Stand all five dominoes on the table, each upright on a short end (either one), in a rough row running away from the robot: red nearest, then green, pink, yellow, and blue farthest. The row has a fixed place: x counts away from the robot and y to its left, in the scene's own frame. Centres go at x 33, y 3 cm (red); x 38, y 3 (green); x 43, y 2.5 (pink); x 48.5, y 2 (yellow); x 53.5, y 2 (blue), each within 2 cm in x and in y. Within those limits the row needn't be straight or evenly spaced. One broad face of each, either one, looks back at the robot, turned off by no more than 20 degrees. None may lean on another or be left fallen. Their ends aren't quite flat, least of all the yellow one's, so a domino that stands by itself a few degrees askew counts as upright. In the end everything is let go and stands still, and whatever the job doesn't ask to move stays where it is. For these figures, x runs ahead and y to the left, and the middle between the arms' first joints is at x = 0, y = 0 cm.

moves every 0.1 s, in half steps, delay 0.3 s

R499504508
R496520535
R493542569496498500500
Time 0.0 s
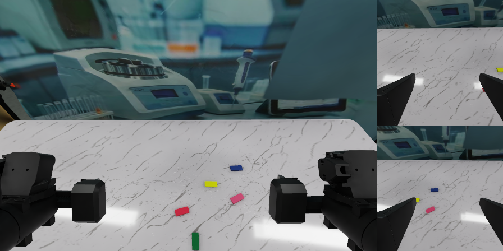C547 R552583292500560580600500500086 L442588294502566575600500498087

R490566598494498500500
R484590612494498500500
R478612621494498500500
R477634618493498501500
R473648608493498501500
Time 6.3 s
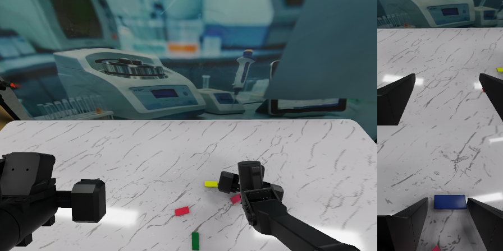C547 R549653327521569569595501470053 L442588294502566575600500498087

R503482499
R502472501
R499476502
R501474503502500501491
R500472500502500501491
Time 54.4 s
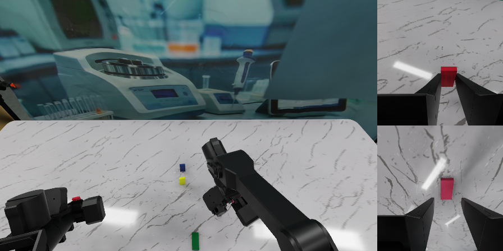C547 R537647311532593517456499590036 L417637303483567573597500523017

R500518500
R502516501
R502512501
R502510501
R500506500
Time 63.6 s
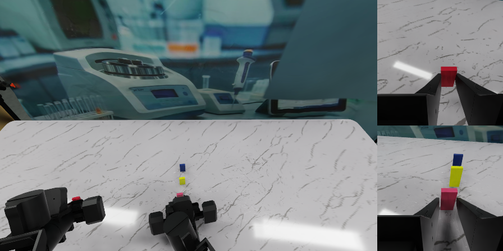C547 R490649310482542589598500520028 L417637303483567572597500523017

R500478500
R500472500
R499468502
R500470500
R500470500
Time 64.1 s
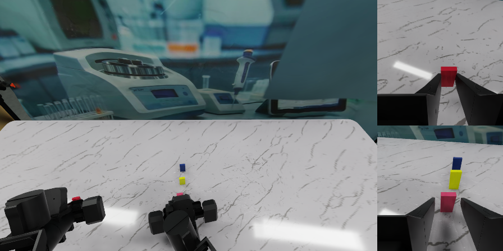C547 R490646310482542589598500520034 L417637303483567573597500523017

R501470498
R500480500
R500494500
hold
hold
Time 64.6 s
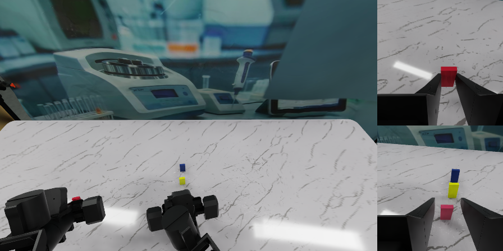C547 R490639310482542589598500520034 L417637303483567573597500523017

hold
R498500499502498496500
R501502498499496491500
R500502496499494487500
R502502496501492481500
R500504494501490477500
R501506492499488471500
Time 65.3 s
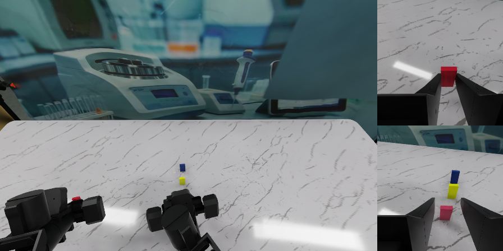C547 R491639310482543588597495522034 L417637303483567573597500523017

R501504492500484470500
R501504492500482468500
R500504489500480463500
R504506486500480459500
R504506486501478457500
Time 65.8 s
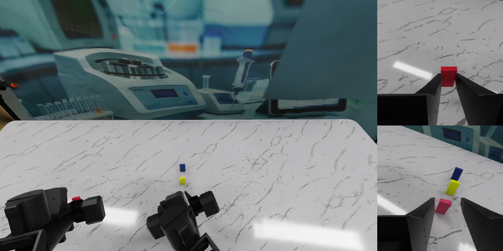C547 R491640308482547586590473534034 L417637303483567573597500523017

R504504486499474456500
R504506484499474454500
R505506483498472452500
R505508483498470452500
R505504483498468452500
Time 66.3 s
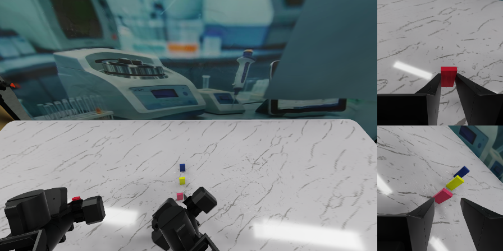C547 R492642304483555582566445551034 L417637303483567573597500523017

R508504482498466452500
R506506481497464449500
R506504481497462449500
R507504479499460450500
R509504478498462452500
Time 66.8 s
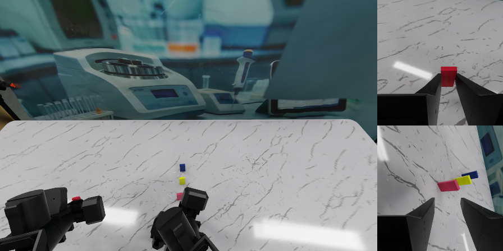C547 R494643300485564576521427565034 L417637303483567573597500523017

R509504478496462453500
R509504478496460453500
R509502478498458454500
R510502476497458455500
R510502476494458456500
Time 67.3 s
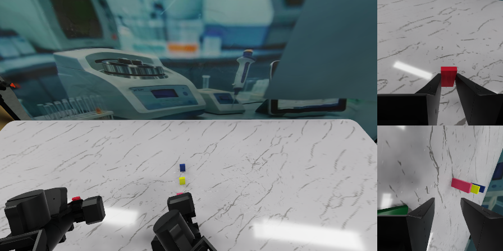C547 R496644294488572568468432566034 L417637303483567573597500523017

R512504477493460458500
R511502479495460459500
R511502479496460462500
R508500480495462465500
R510498480496464468500
